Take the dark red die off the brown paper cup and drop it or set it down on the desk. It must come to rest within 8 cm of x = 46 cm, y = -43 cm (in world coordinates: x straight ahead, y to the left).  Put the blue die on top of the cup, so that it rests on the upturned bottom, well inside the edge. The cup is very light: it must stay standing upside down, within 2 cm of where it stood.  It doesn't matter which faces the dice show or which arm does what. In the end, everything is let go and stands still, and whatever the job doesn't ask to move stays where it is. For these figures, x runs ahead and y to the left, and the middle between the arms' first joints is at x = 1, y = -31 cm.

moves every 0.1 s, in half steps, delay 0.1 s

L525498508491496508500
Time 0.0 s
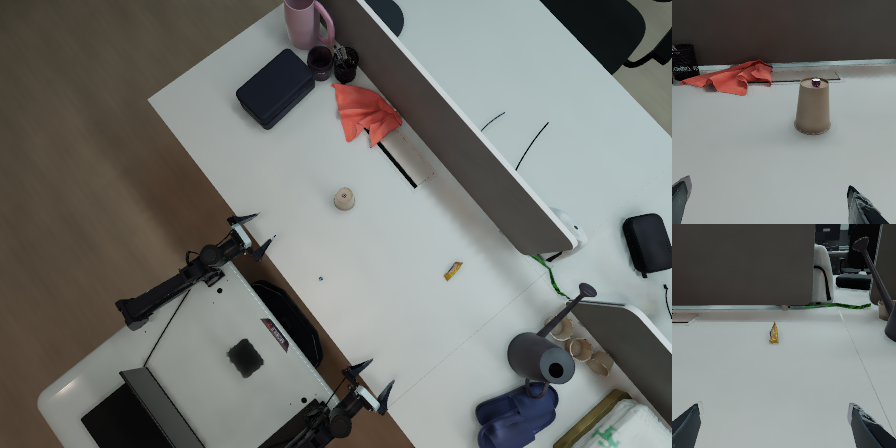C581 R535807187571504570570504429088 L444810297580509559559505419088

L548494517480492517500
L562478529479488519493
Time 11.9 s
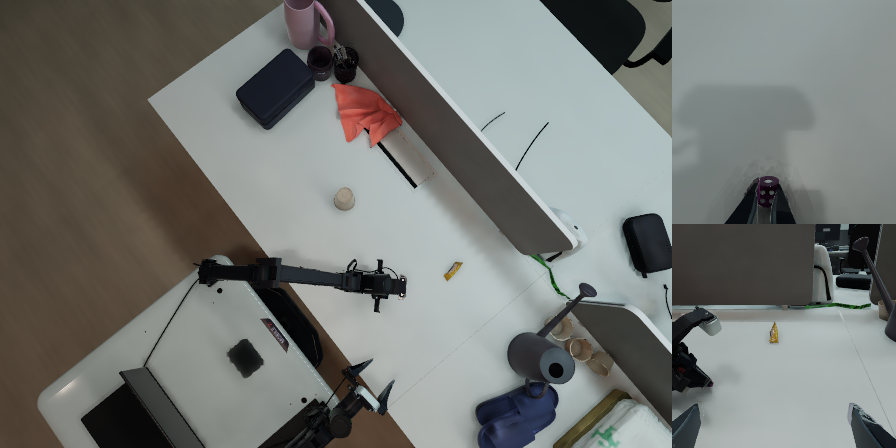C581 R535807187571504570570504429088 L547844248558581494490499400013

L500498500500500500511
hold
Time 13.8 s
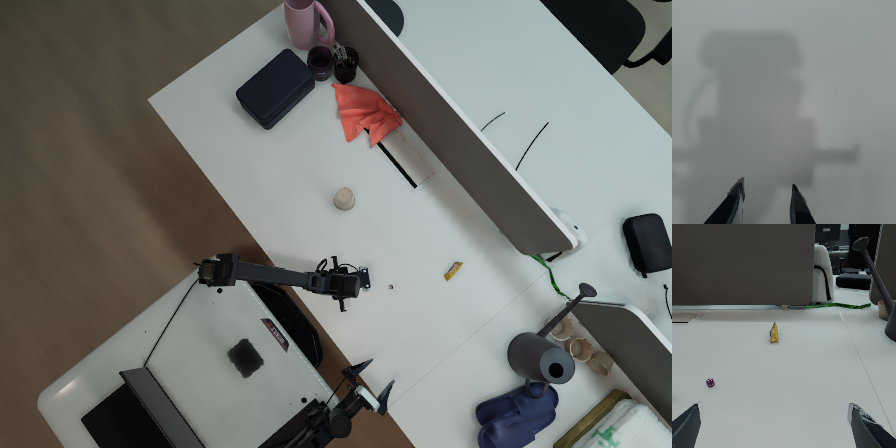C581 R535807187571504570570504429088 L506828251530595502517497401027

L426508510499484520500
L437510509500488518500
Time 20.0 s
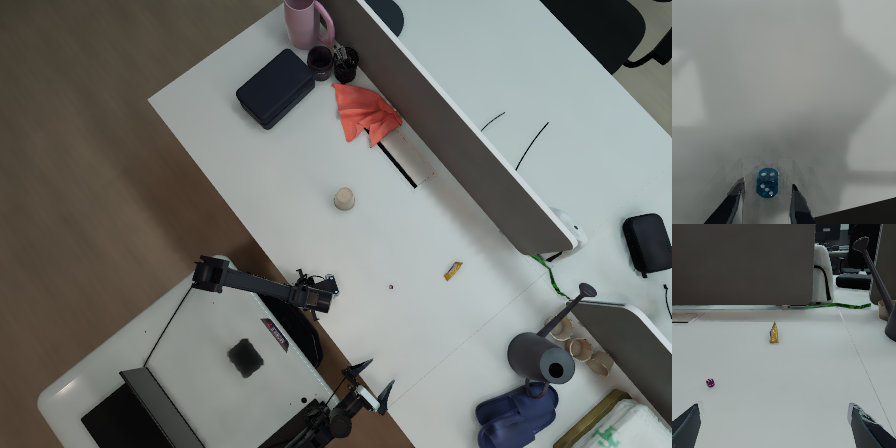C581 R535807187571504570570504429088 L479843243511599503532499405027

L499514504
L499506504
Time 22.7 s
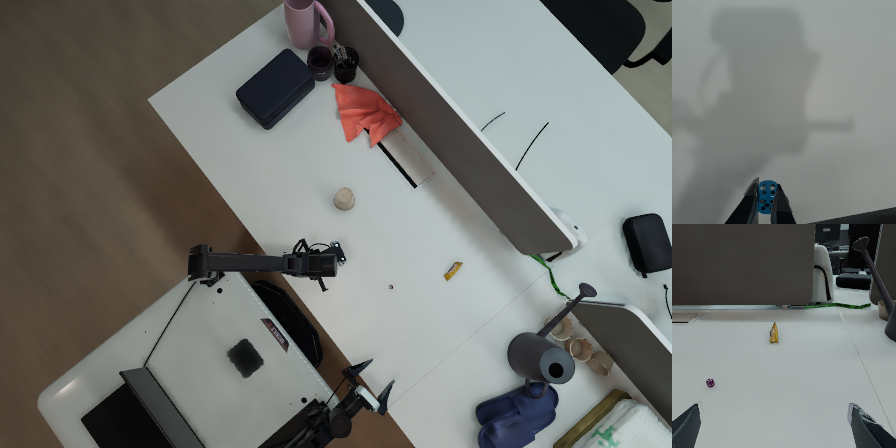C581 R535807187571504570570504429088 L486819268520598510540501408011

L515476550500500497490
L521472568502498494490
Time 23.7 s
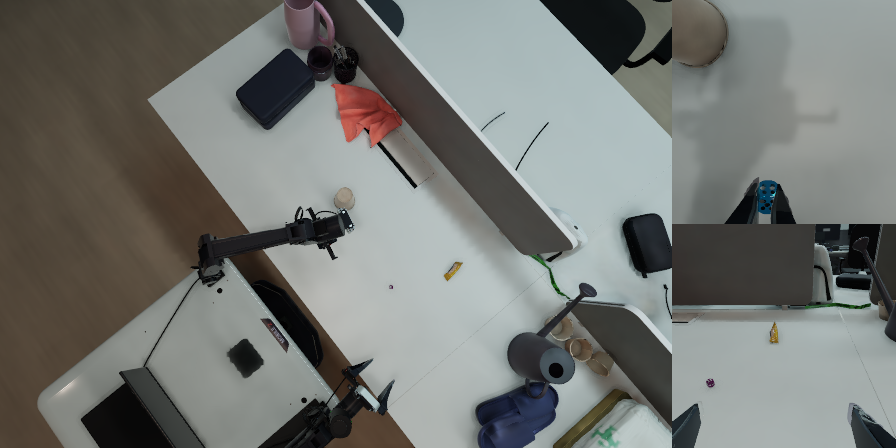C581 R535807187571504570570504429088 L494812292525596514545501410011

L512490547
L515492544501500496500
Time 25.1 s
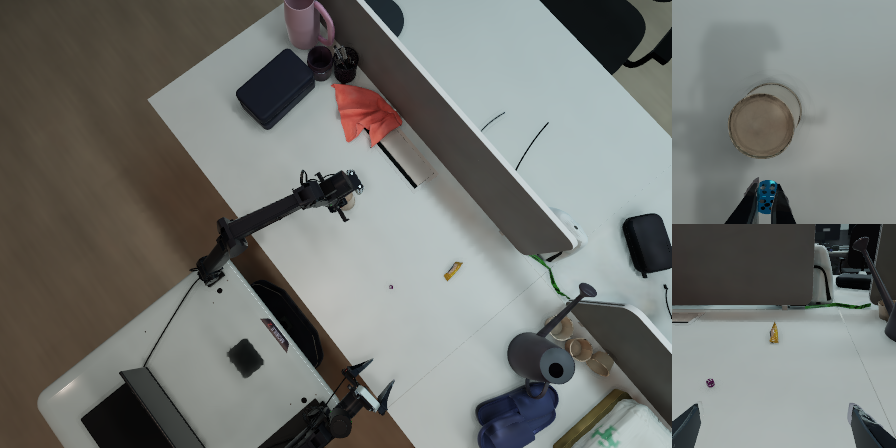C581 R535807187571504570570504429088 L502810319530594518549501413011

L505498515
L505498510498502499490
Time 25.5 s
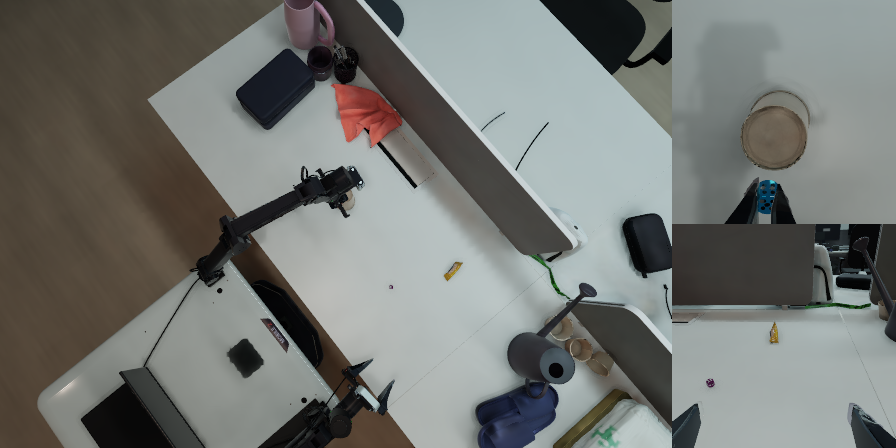C581 R535807187571504570570504429088 L503810322530594518550501413011

L501496498
L501496498497502497490
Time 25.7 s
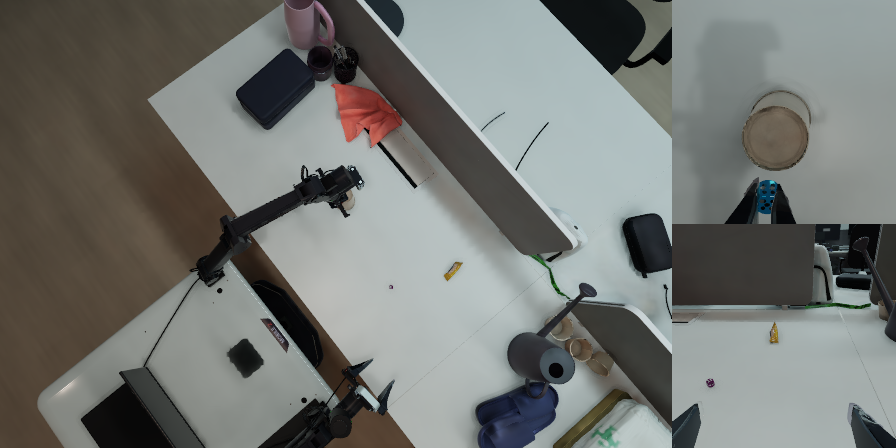C581 R535807187571504570570504429088 L503810323530594518550501413011

L503496500
L501496498498502499504
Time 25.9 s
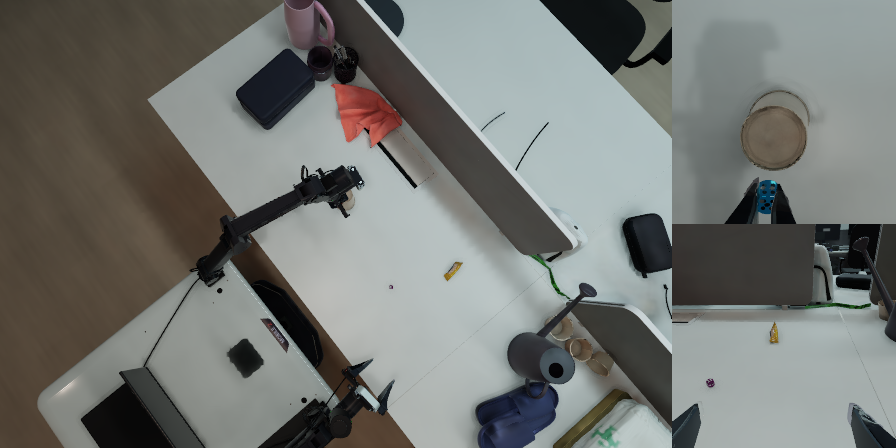C581 R535807187571504570570504429088 L503810322530594517549500413011

hold
L500500500500500500490
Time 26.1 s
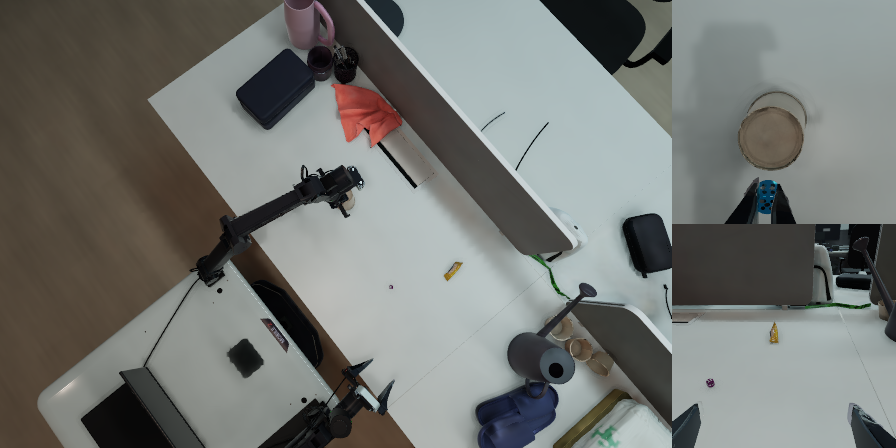C581 R535807187571504570570504429088 L503810322531594517549500413011

hold
L500500500500500500504
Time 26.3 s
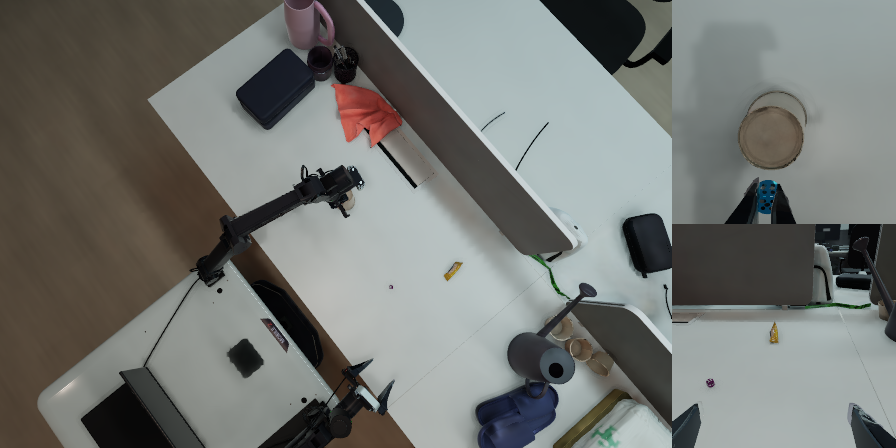C581 R535807187571504570570504429088 L503810322531594517549500413011

L506516505
L511532509500500500490
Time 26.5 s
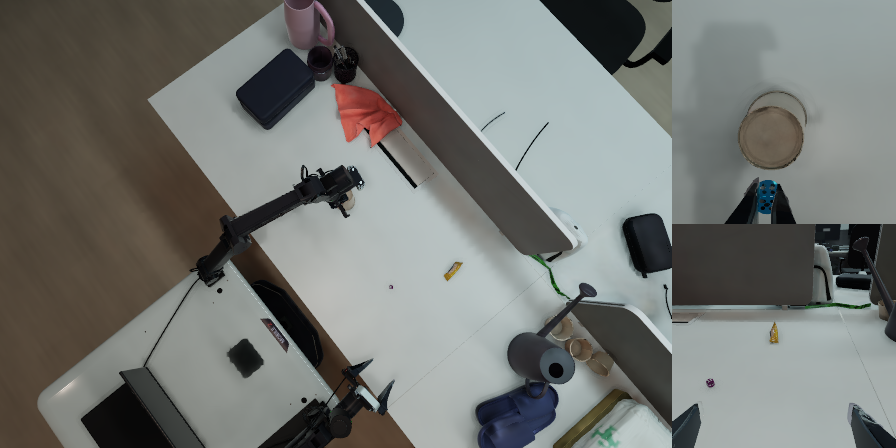C581 R535807187571504570570504429088 L503810322531594517549500413011

L513538509
L513534509501500498504
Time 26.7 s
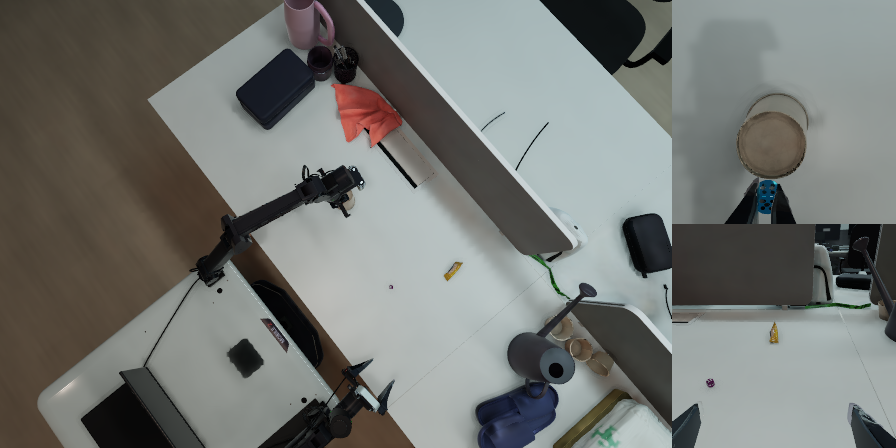C581 R535807187571504570570504429088 L504813323530594517549500413011

L512524508
L509514505501500498490
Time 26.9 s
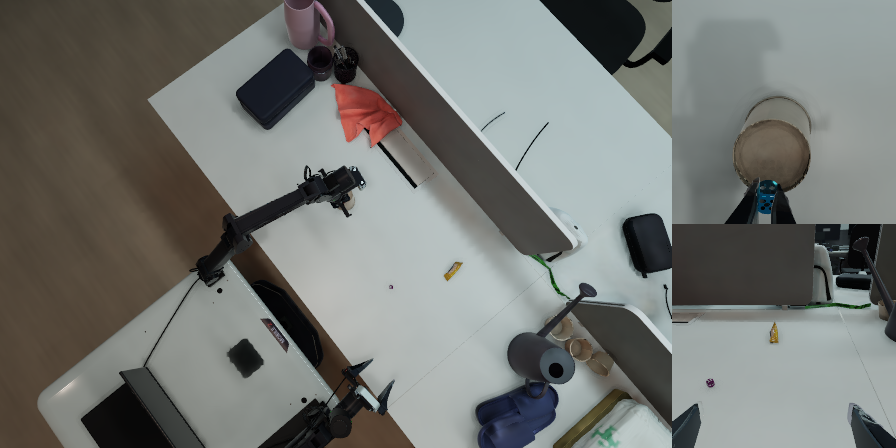C581 R535807187571504570570504429088 L505816323530594517549500413011

L507512504
L507514504501500498504
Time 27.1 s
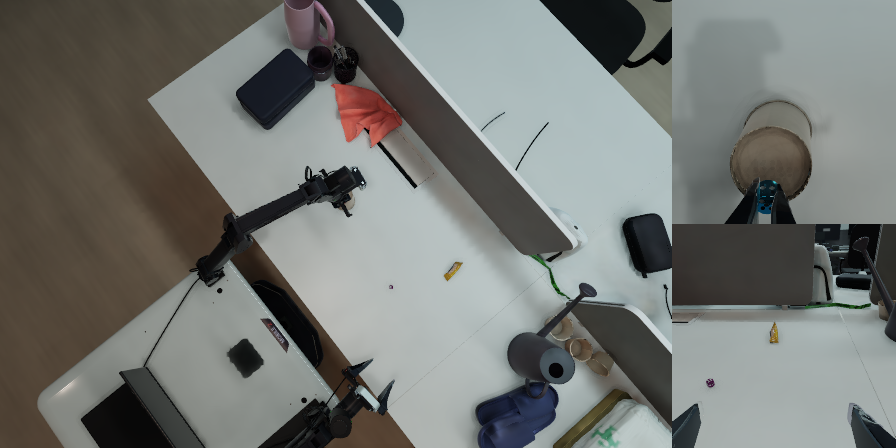C581 R535807187571504570570504429088 L505818324530594517549500413011

L509514505
L506512505
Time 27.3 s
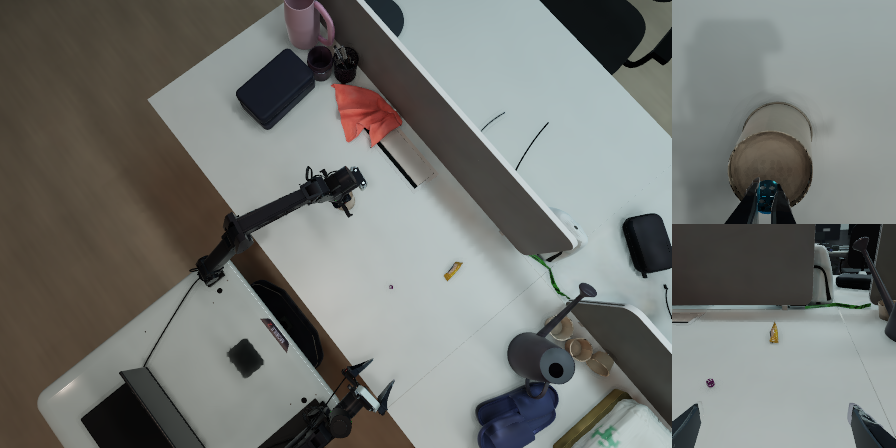C581 R535807187571504570570504429088 L506819324531594517549500413011

L506512505500500500490
L507514504
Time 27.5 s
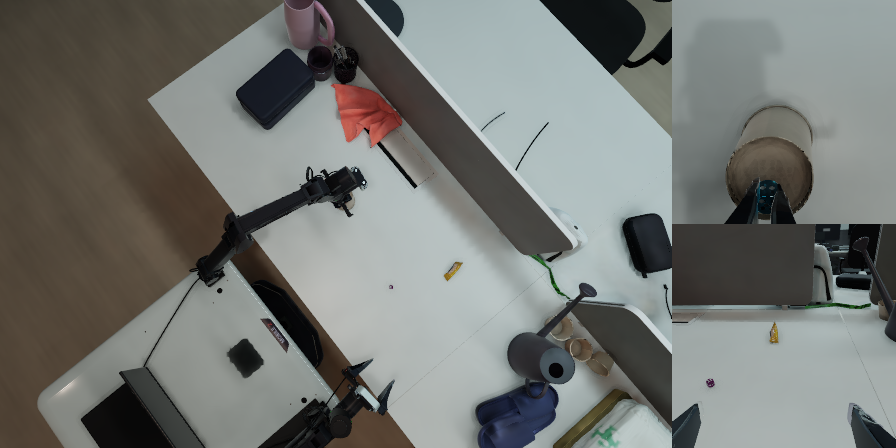C581 R535807187571504570570504429088 L506820324531594517549500413011

L506510502500500500504
hold
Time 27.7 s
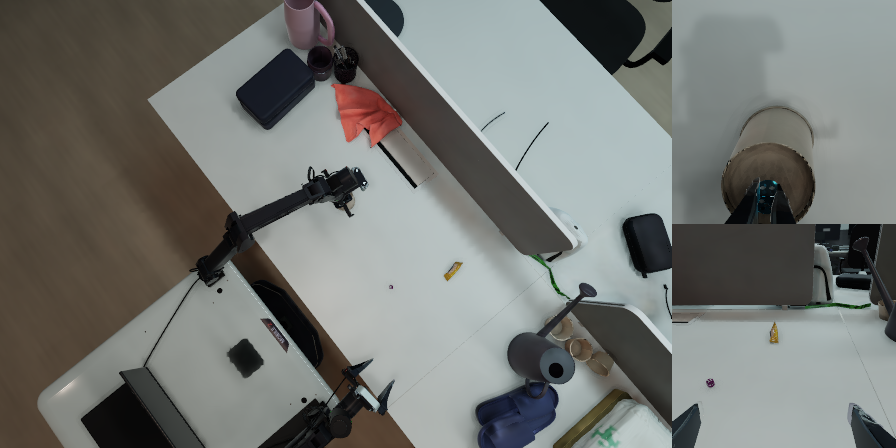C581 R535807187571504570570504429088 L507822324530594517549500413011

L503496503501500498490
hold
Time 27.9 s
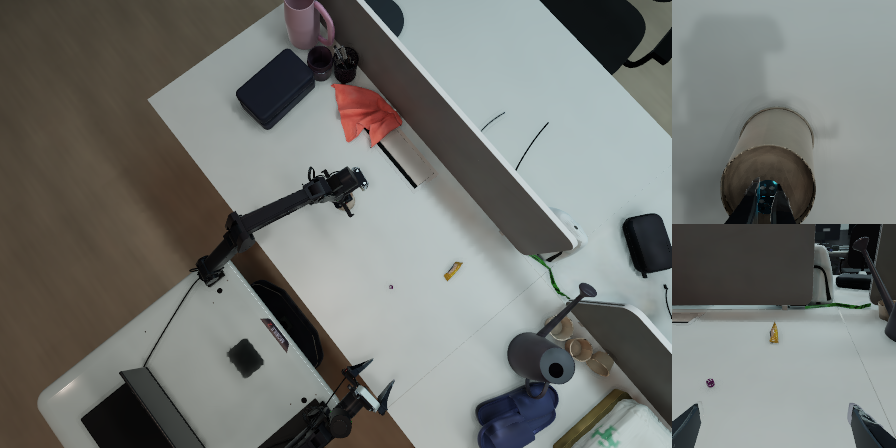C581 R535807187571504570570504429088 L507822325530594517549500413011

L502498501501500498504
hold
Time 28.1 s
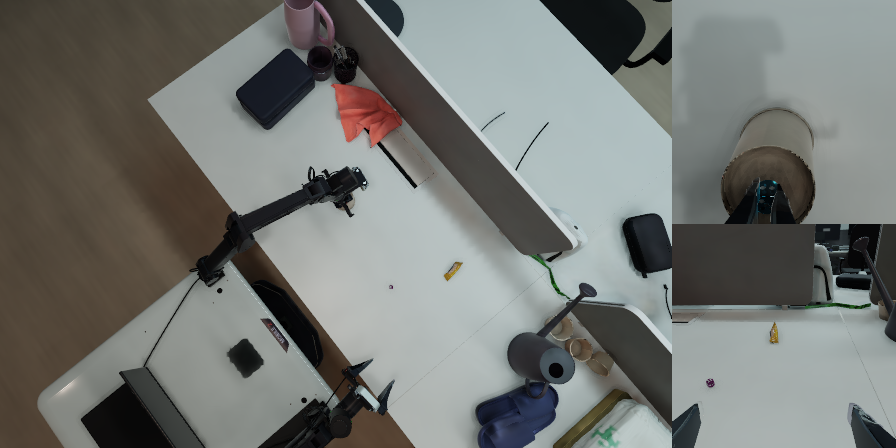C581 R535807187571504570570504429088 L507822325530594517549500413011

hold
L500496500501500498490
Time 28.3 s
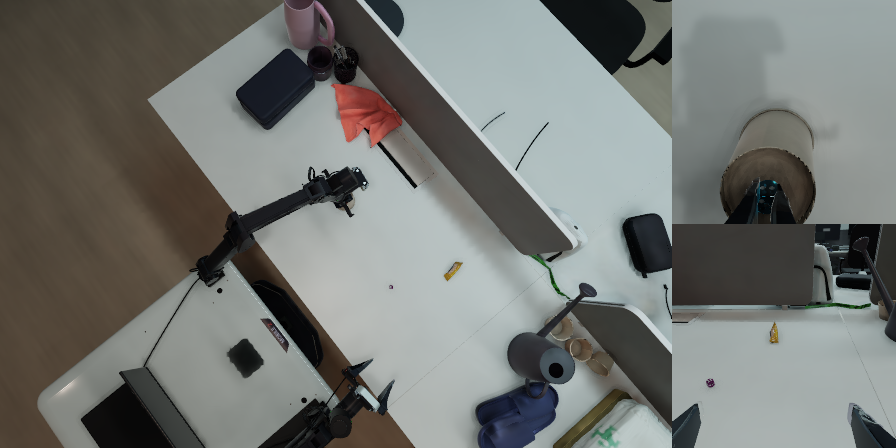C581 R535807187571504570570504429088 L507822325530594517549500413011

L500498500501500498515
L500498500500500500516
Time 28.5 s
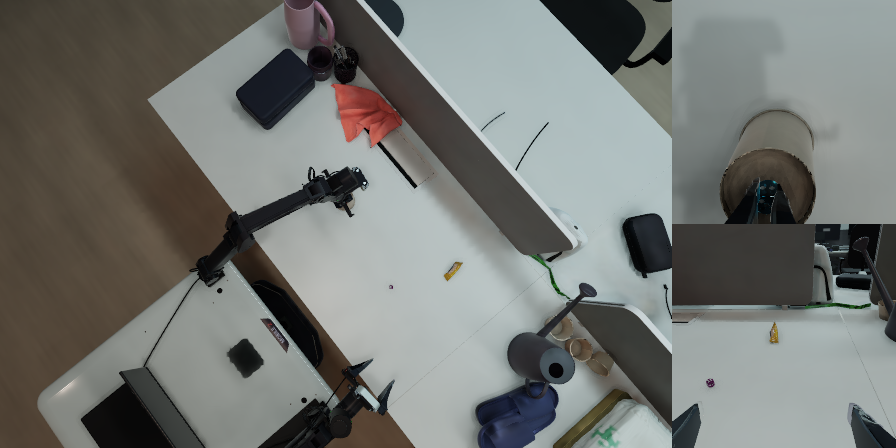C581 R535807187571504570570504429088 L507822325531594517549500413012

L500498500500500500512
hold
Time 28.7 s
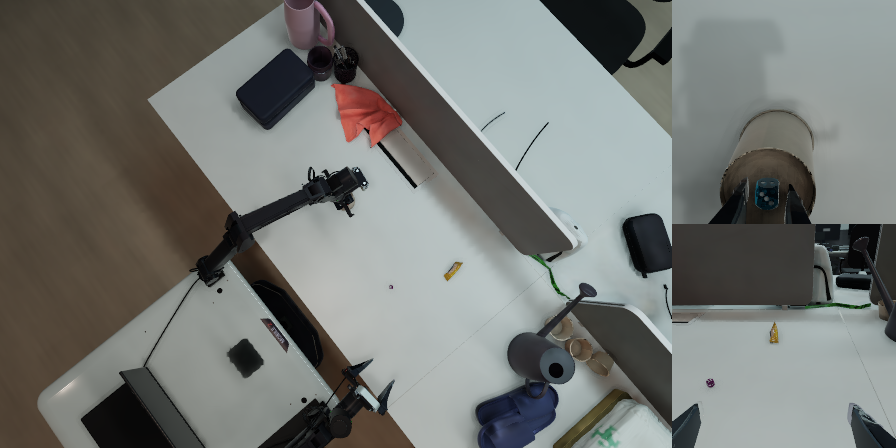C581 R535807187571504570570504429088 L507822325531594517549500413024

hold
hold
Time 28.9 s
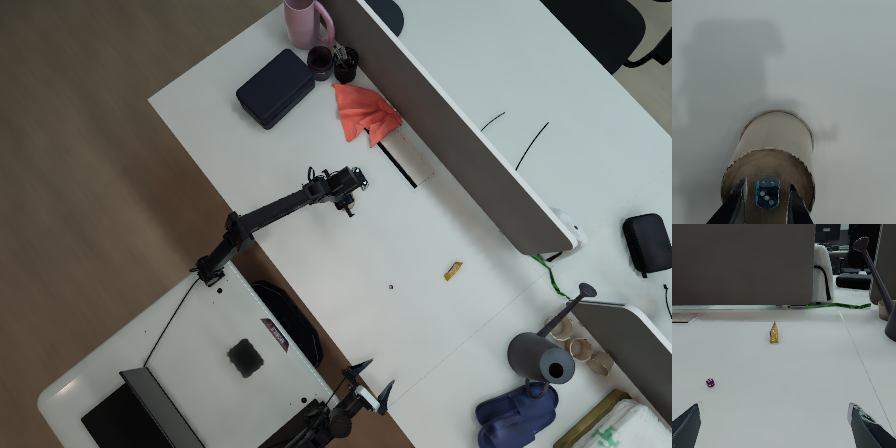C581 R535807187571504570570504429088 L507822325531593517549500413025

hold
L496484499
L494468498
L485438493501500498515
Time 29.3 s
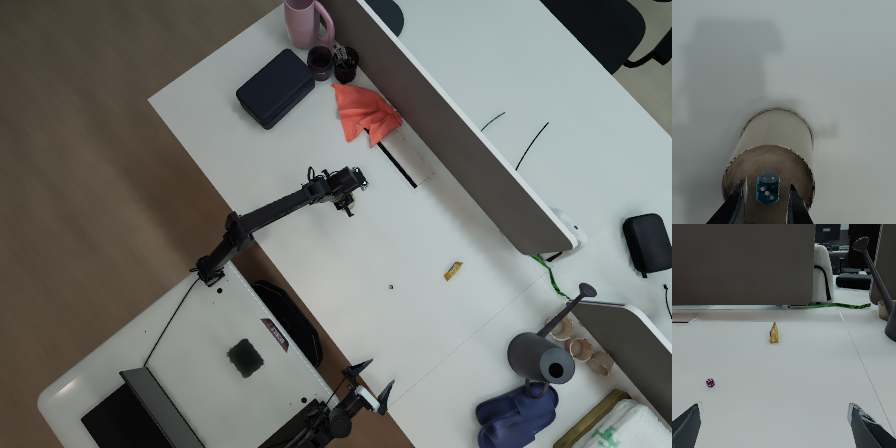C581 R535807187571504570570504429088 L507820325531594517549500413025

L473418485503500497515
L466420481503500497509
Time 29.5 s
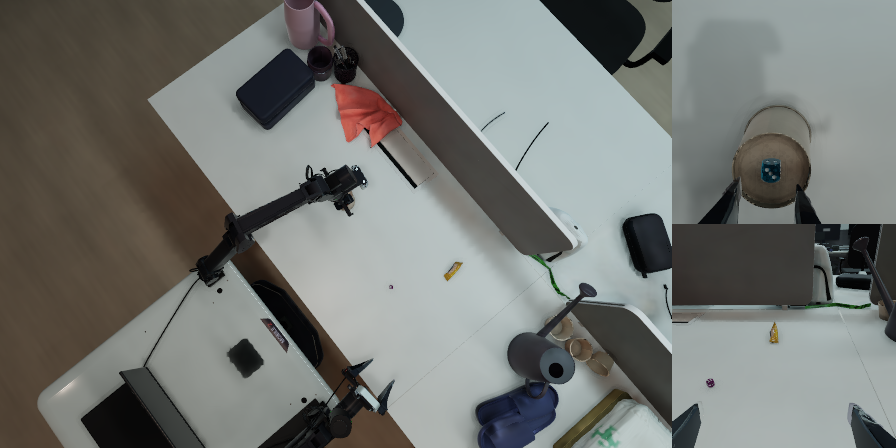C581 R535807187571504570570504429088 L506815324531593517549500413035

L467428483
L479464490
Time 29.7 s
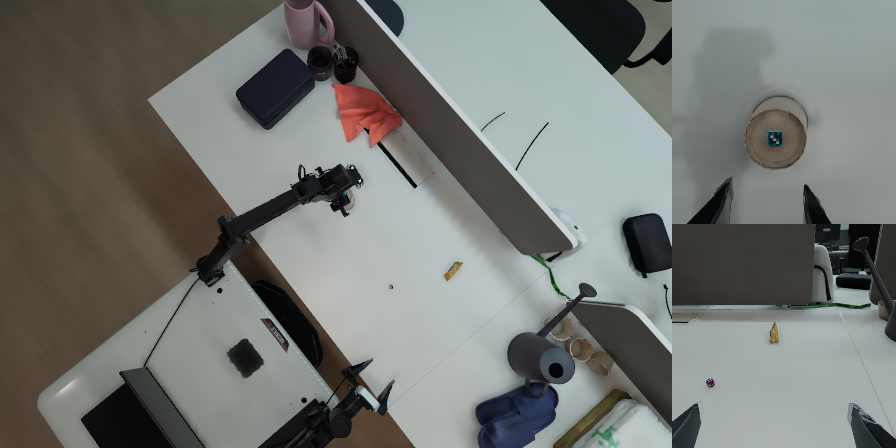C581 R535807187571504570570504429088 L503806322533592519549500413040

L491490495
hold
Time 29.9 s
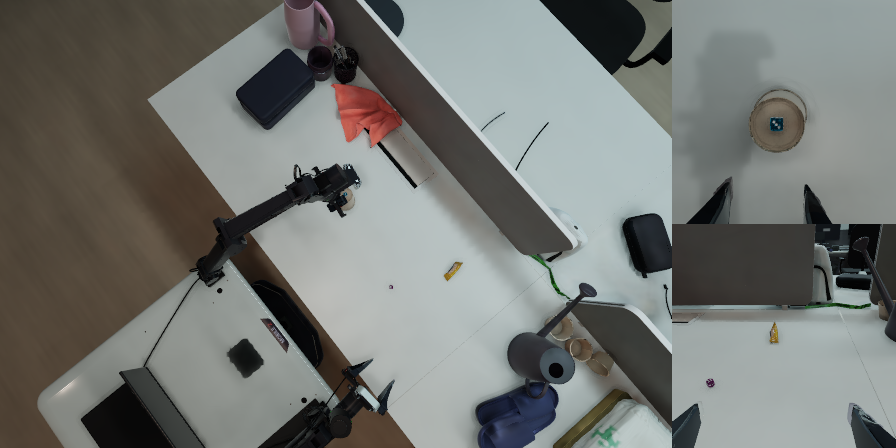C581 R535807187571504570570504429088 L501803322533592519549500413040

hold
hold
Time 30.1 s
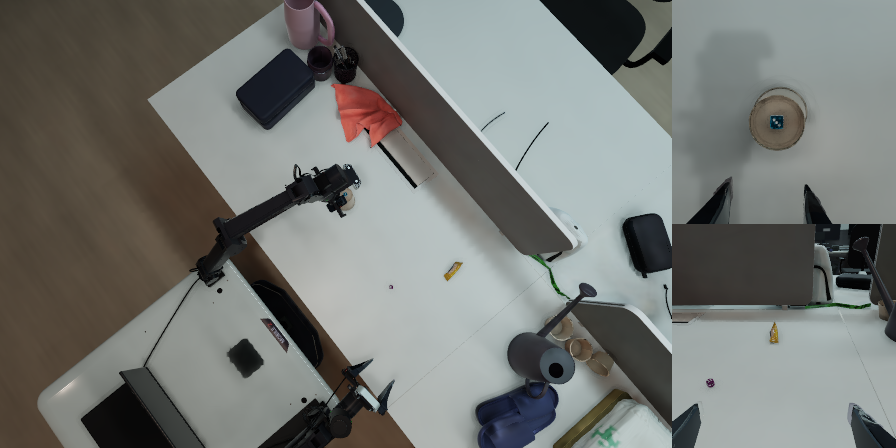C581 R535807187571504570570504429088 L501803322533593518549500413040

hold
hold
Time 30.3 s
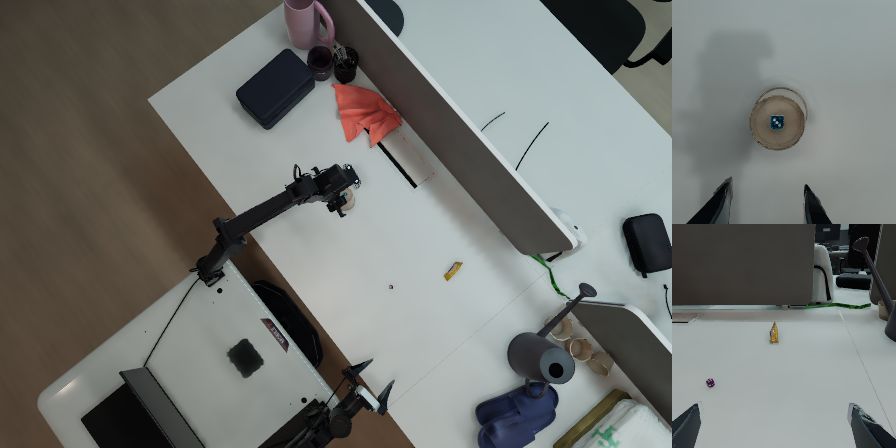C581 R535807187571504570570504429088 L501803322533592519549500413040

hold
hold
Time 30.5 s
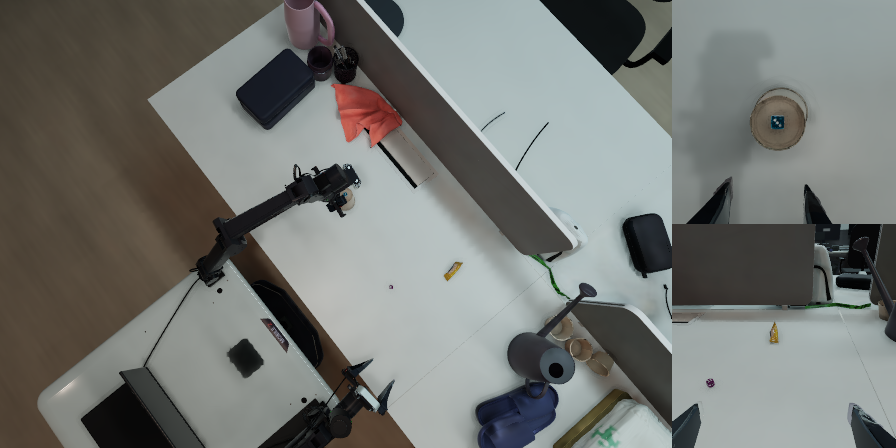C581 R535807187571504570570504429088 L501803322533592519549500413040

hold
hold
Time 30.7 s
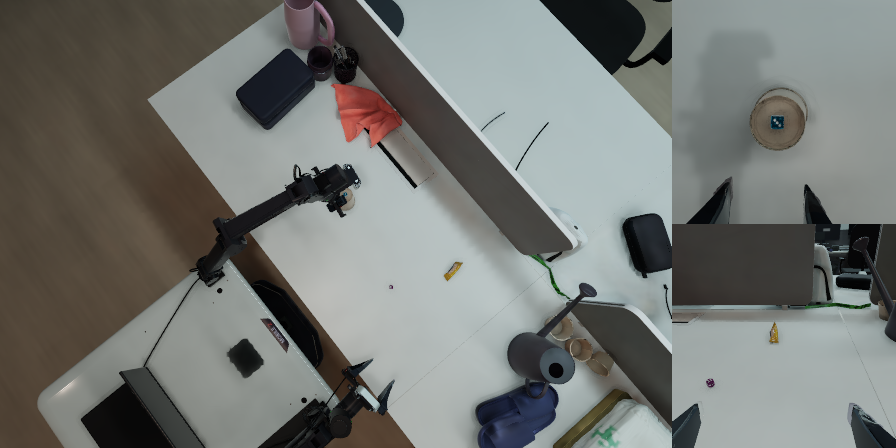C581 R535807187571504570570504429088 L501803322533592519549500413040

hold
hold
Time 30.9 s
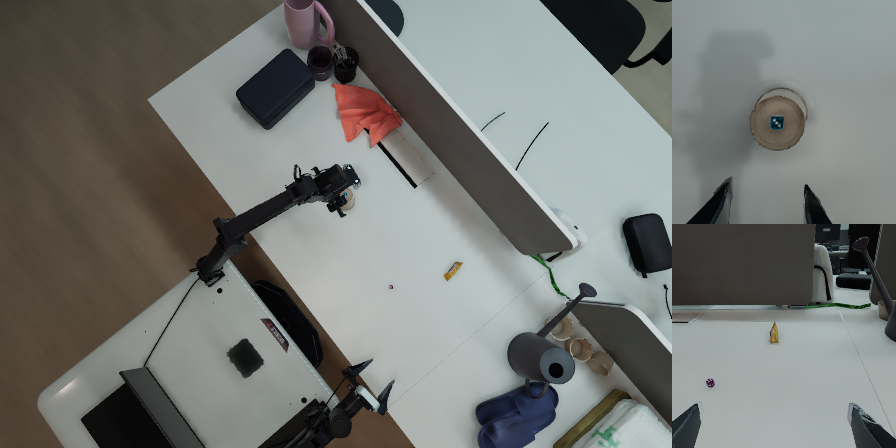C581 R535807187571504570570504429088 L501803322533593519549500413040

hold
hold
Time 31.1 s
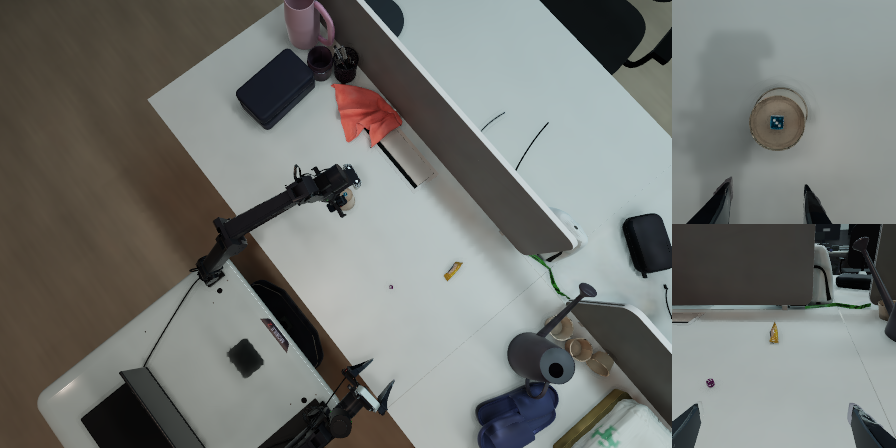C581 R535807187571504570570504429088 L501803322533593519549500413040

done
